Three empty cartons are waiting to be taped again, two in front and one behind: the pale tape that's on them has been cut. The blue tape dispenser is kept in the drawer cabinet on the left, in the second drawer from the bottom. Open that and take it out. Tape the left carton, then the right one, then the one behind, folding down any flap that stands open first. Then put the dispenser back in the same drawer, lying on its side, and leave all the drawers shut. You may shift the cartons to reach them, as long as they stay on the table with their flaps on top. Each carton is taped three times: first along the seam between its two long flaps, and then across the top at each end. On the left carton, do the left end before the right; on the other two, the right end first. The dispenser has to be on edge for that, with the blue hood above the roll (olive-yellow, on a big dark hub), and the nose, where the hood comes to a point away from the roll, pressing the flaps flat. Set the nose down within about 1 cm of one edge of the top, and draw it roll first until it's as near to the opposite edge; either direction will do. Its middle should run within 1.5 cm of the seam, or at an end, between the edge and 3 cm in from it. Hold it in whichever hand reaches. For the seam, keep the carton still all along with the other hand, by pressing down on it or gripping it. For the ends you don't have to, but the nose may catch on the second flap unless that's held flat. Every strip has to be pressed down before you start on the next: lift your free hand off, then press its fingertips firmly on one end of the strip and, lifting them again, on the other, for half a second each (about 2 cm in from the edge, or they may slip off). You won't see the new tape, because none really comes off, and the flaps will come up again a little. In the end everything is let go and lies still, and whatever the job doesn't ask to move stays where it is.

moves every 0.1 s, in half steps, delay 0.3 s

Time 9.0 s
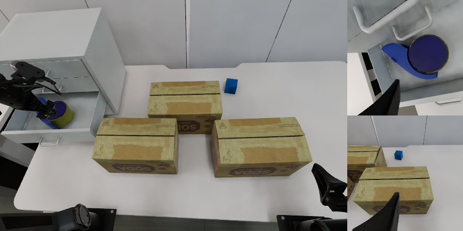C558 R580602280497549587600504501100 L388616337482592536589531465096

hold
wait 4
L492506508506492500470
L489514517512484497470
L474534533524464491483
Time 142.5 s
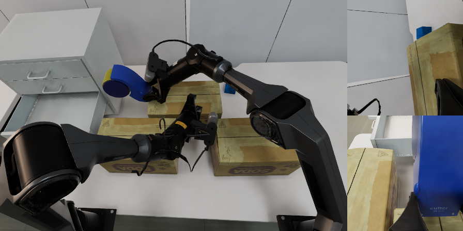C558 R469627355420560503504501600058 L514631340543544579488589457000

hold
R512496501496506498490
R524490503492514494490
R556480507481534487490
R583472512475550481490
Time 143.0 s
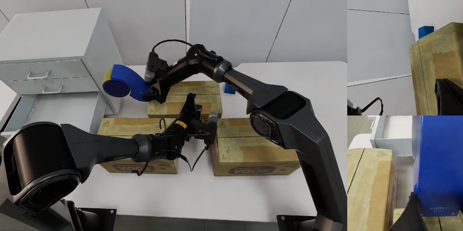C558 R470627355420560503504501600058 L514631340543543579488590458000

R607472517473566477490
R621474522475574477490
R629480523481580481490
R631482523487582483490
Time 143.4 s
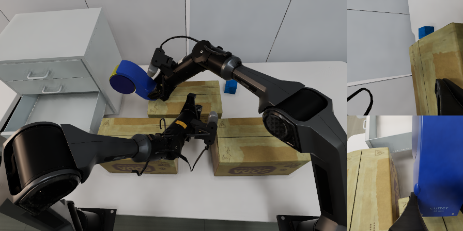C558 R478623354427567510523510597058 L514631340544543579488590458000

R633484515493582484490
R635482509497582486490
R632486495503578488490
R627488483507574490490
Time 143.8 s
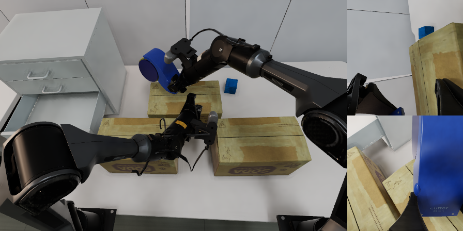C558 R501619356448579533568514572058 L514631340544543579488590458000

R621494468511566489490
R614498458513560489490
R610500450516554491490
R607502446520552491490
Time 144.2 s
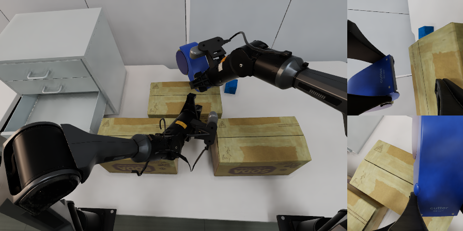C558 R524617352474582551593507537058 L514631340543543579488590458000

R611502446524550493490 L502500500
R615502446528548495490
R623504446532550496490 L518496505493502486500
R629506445534550496490 L534492508489502475500
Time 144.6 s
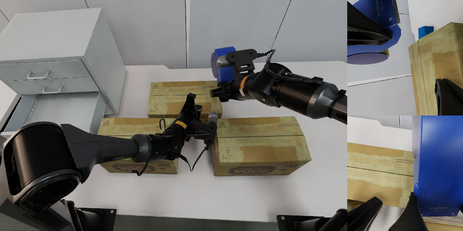C558 R543617342496578563600499507058 L514631340543543579488590457000

R612504456530542498490 L563488513474504457500
R592500467526534499490 L579490520461504448500
R557496485518522497490 L574494528445500449500
R534494496510512493490 L564498533434496455500
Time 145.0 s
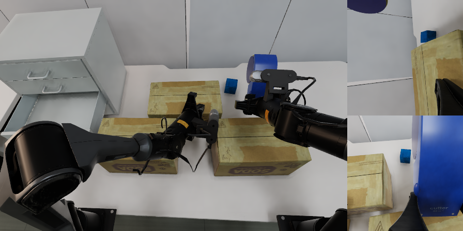C558 R562618332514566574598502480058 L518630341549541577499589454000

R518494503506506492490 L544498536424492468500
R514496503504502492490 L530498535419488476500
R514498503502502492490 L524502531419482482500
R512498503502502492490 L521504527417478484500
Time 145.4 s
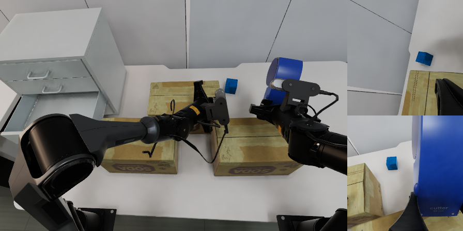C558 R567618329519561577596506472058 L529628346559547566520571432000

R510498501502502492490 L513512523421466488500
R508498502500502494490 L505514520425460492500
R504502502 L491520518438450497500
L479522519450446503500
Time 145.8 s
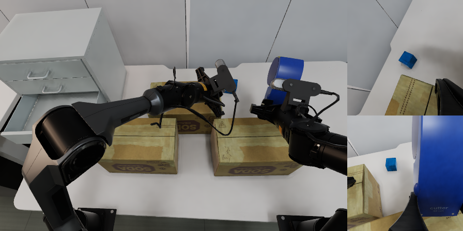C558 R568617329520560577596504472058 L534627353559566546539527412000

L477534515466454506500
L479544513478464507500
L486552505486480507500
L492554496490490507500
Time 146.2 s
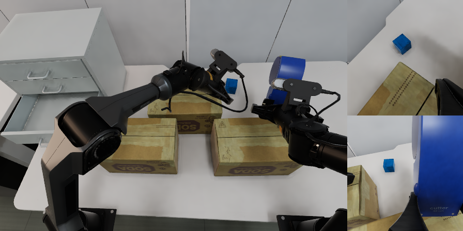C558 R569617330522560577596502471058 L532629356548578541564502423000

L493544490492498506500
L495538490494500506500
L497528490496502506500
L498522492496502506500
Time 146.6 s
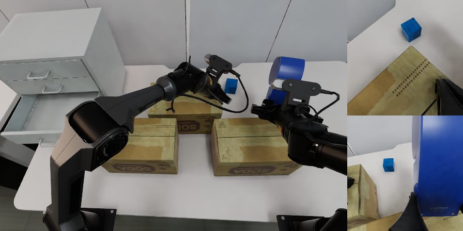C558 R569618330522560577596502471058 L530637357542581541571499429000

L498522492496502506500
L498522492496502504500
L500514492
L500504494
